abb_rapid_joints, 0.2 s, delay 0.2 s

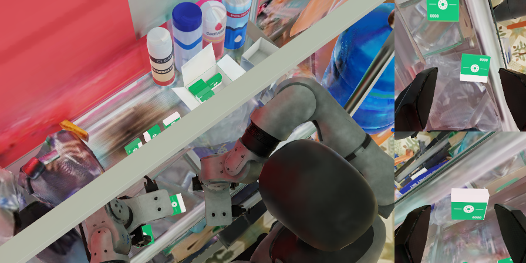R joints -131 -18 103 -15 41 42 53, 208 27 35, 9 -9 -99, 59 81 -3, 59. L joints -85 95 -73 -14 -25 7 -80, 225 196 64, -10 -27 -96, -94 33 0, 59. Camera 15 222 959, 31 -24 -92, -61 -79 0
T_ROB_R: MoveAbsJ [-131.4,-17.8,103.1,-14.7,40.9,41.6,52.8], vmax, fine, tool0;
T_ROB_R: g_MoveTo 59.2;
T_ROB_L: MoveAbsJ [-84.6,94.9,-72.8,-14.1,-25.1,7.0,-79.8], vmax, fine, tool0;
T_ROB_L: g_MoveTo 59.2;

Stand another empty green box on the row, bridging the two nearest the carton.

T_ROB_R: MoveAbsJ [-131.5,-18.2,103.1,-13.8,41.0,41.7,52.9], vmax, fine, tool0;
T_ROB_R: g_MoveTo 59.5;
T_ROB_L: g_MoveTo 59.8;
